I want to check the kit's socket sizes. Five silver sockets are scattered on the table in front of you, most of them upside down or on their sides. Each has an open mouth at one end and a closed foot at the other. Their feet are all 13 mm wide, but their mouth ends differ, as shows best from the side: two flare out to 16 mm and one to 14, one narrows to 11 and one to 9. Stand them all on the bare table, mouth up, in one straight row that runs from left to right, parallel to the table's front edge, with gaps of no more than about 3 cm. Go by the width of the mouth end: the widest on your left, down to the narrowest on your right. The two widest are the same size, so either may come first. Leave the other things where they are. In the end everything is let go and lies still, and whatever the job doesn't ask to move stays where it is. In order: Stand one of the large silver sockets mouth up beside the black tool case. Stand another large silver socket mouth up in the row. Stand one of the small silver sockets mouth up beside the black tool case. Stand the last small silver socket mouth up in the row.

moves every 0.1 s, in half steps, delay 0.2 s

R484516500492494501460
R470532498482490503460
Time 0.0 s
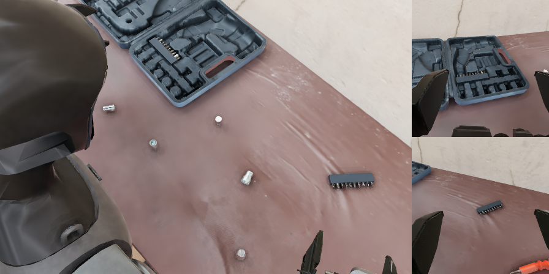C564 R549633280535526590593503463082e496643238 L456639377590527536539492408082e418649324

R437558497468480504460
R417574496458474504478e441476443
R403586495452470504491e433464436
R396584499452466504500
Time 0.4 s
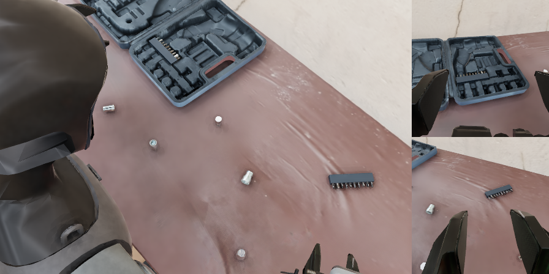C564 R541644278526543586595502470029e490642233 L456639377590527536539492408082e418649324

R404586509455466504500
R414594509452468501500
R442582517459474502500
R466566521467480502500e535490493
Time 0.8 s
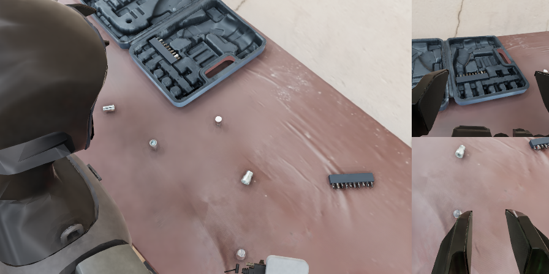C564 R523660278508568573599500489028e482636225 L456639377590527536539492408082e418649324

R487538513480490502500
R492520501490496502500
R498508496
R503502497
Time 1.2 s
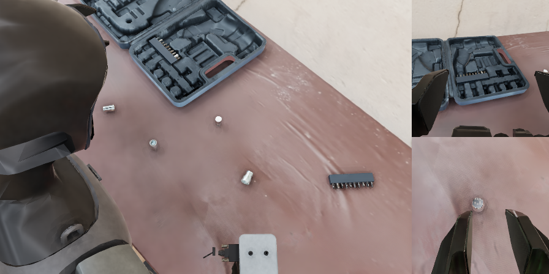C564 R519668282501577564600501498028e485635224 L456639377590527536539492408082e418649324

R503502497
R503500497
R503500497
hold
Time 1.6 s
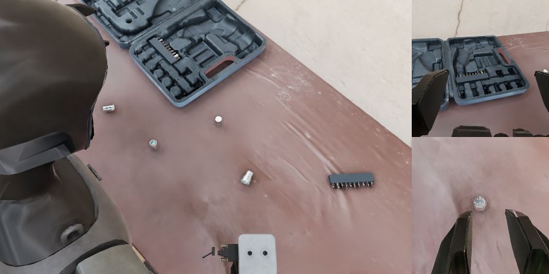C564 R519668281501577563600501498028e485635224 L456639377590527536539492408082e418649324

hold
hold
R496506502
R491514505
R483526514
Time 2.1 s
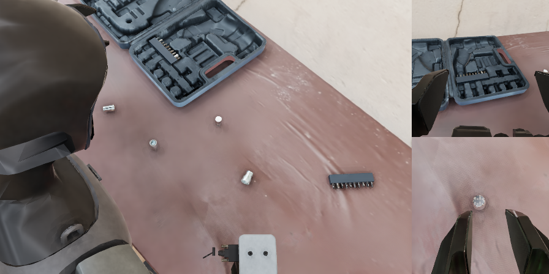C564 R519668281501578563600500498028e485635224 L456639377590527536539492408082e418649324

R483534520
R488536521
R493532520
R494522516
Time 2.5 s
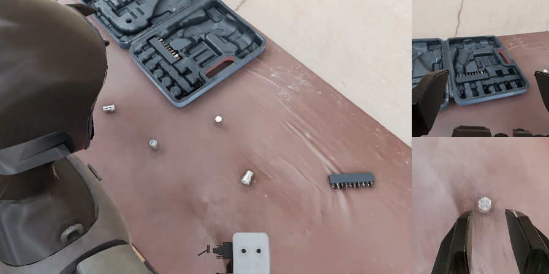C564 R517673283502578562600500497028e484636225 L456639377590527536539492408082e418649324

R495516512
R495510509
R496504507
R496502505
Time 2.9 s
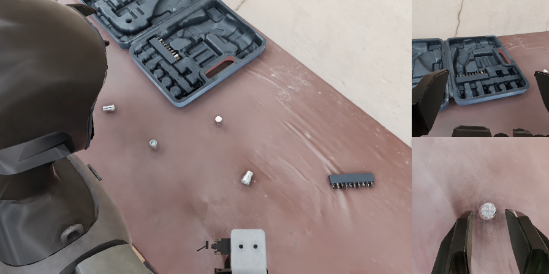C564 R517676285502578562600500497028e484637226 L456639377590527536539492408082e418649324

R496500505
R496500505
R496500505
hold
hold
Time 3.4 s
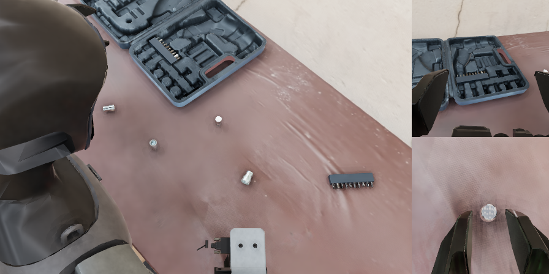C564 R517677285501578562600500498028e484637226 L456639377590527536539492408082e418649324

hold
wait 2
R500500500500502500471 L505500494497500497460
R500500500500502500471 L510498488495500496460
R500500500500502500485 L522496471491500489471
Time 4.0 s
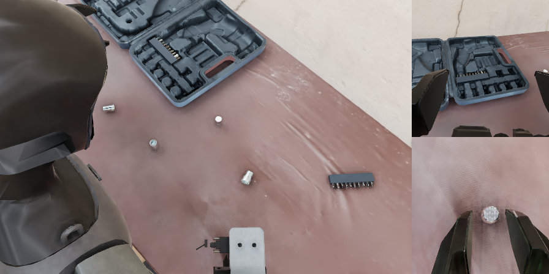C564 R516677286501578563600500498022e484637227 L456639377590526536539492408075e418649324

R500500500500500500486 L531492460487500487489e504508477
R500488500500500500486 L539488447483500483500e509510474
R500476500 L544484438481502482500
R498452512501500514490 L545484433481502479500
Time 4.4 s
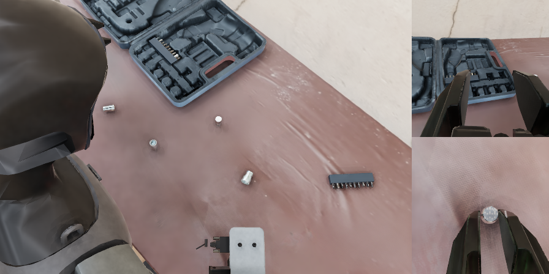C564 R516676286502578563600500497015e485638227 L460639371591523535539483410039e420651321

R495434525503502528490 L542484434481502482500
R484428547504502555490 L541486435481502482500
R474432559503504578490 L548478423482508477500
R468442570501506595490 L553468424486506473500e387428426
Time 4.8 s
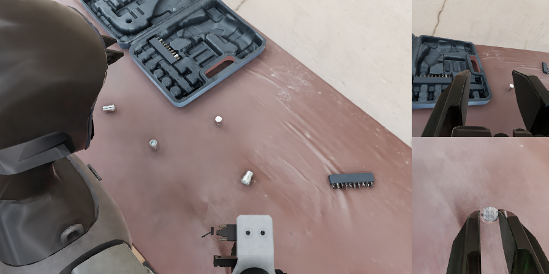C564 R517667290494576564600509498015e492638230 L466638363592519535539469414039e420651315

R465452573498506605490 L556464424485506472500e346370463
R463456579498504608490 L559460429483502467500
R456446583501504611490e569458558 L561456436479498459500
R452436592506504612490 L553462446478492461500
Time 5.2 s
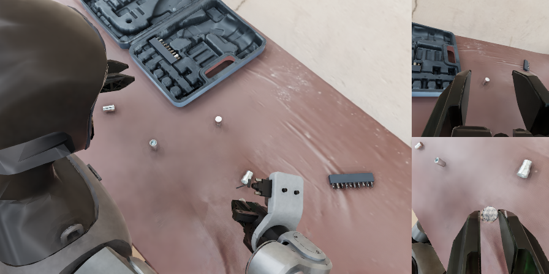C564 R514657305456561566579561497015e512637247 L474638349594517529533458415039e399635308

R459434596509504611490 L548472452477490468500e517516567
R463442591508504606490 L547488453479494475500
R467444587506504602490 L546498458480496481500
R464444577506504599490 L536510473485500490500
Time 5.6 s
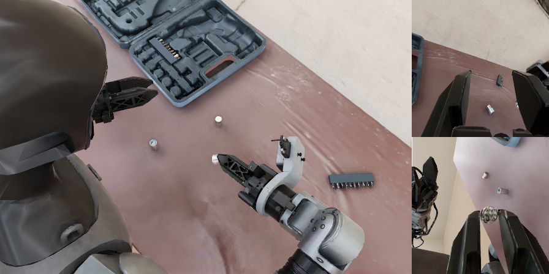C564 R506647322430520569527596499015e518634260 L484633340595501531526442422039e394628320

R465446567507504594490 L528518479490502497500
R471454544508504575490 L513514490
R478462526506504555490 L505506494
R494470513507504529490 L500502497
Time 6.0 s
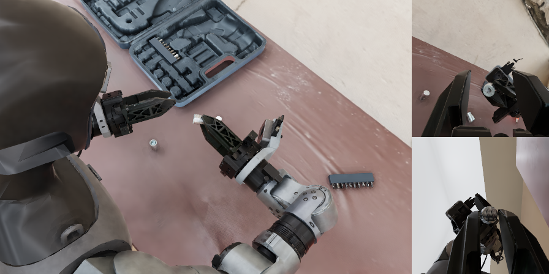C564 R499641333430483570477597500015e515636271 L490634337595497532522435427039e399636320

R501476508507502514490 Le498496509
R505482507506500505490 Le498496509
R505482504506500502490
R505486504
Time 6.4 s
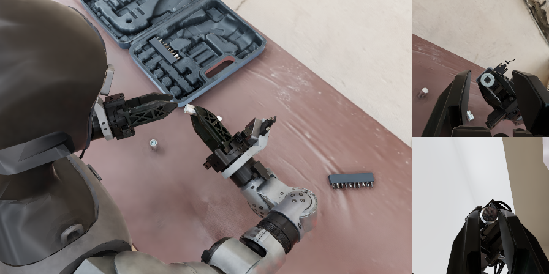C564 R496639335436471571461592502015e512638273 L490635336595498531523435428039e400637320

R505488504
R505484504
R503490503
R502494501
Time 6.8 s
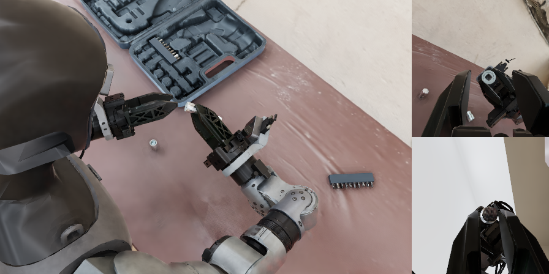C564 R497638335436470570461592503015e513638273 L490635336595498532523435428039e400637320

hold
hold
hold
hold
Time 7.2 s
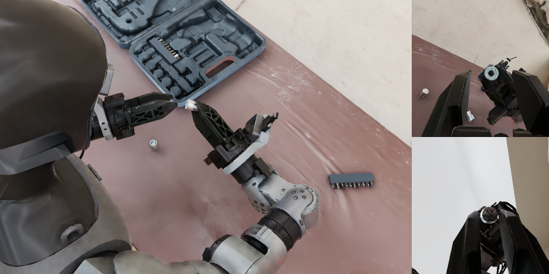C564 R497637335436469570460592504015e513638273 L490635336595498532523435428039e400637320

L514504499500500500495
L530510499500500500495
L535516498500502500491
L531522497500502503491
L521518497499500504491
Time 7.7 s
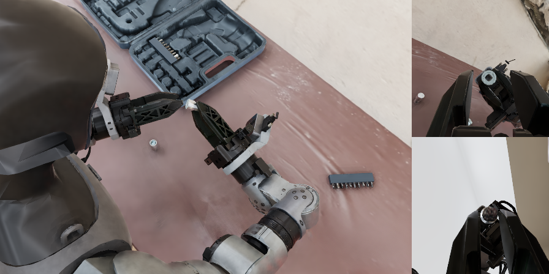C564 R497637335436469570460592504015e513637273 L494635336595496531521435427031e403640321

L515512497499500502491
L508508496499500502491
L504506498500500500491
L501502498500502500492e501498508
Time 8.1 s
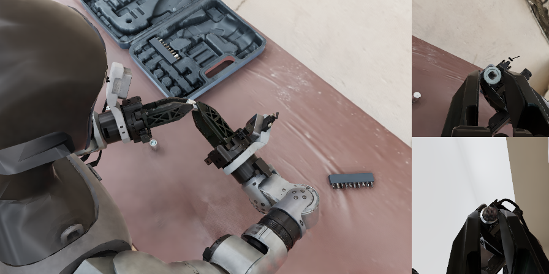C564 R497637335436469570460592504015e513637273 L496637336595497532522435428018e406643321

L501502498500502500493e501498508
L503502500500502500495
L503502500497500500495
L503502500499500502506
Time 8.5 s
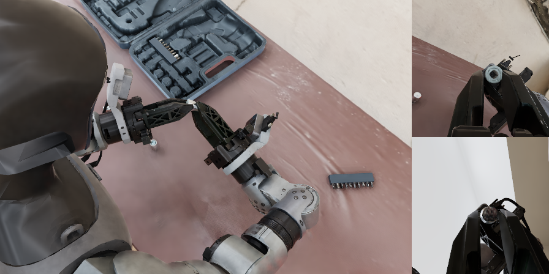C564 R497637335436469570460592504015e513637273 L496637336595497531522436427015e406643322

hold
hold
hold
hold
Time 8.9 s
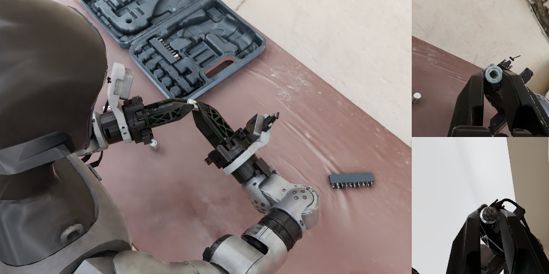C564 R497637335436469570460592504015e513637273 L497637336595497531522435427015e406643322

R498502499500500500514 L501502498500500500490
R498502499500500500513 L500500500
R498502499500500500511 L500500500
L497496503
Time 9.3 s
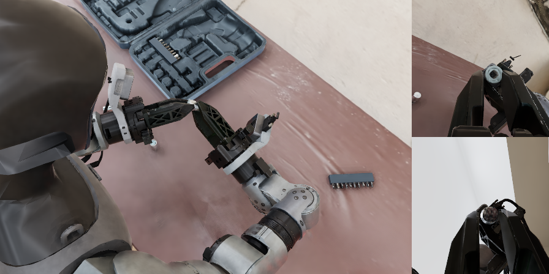C564 R497637335436469570460592504021e513637273 L497637336595498531523435427015e407643322

L497496503
L499496502
hold
hold
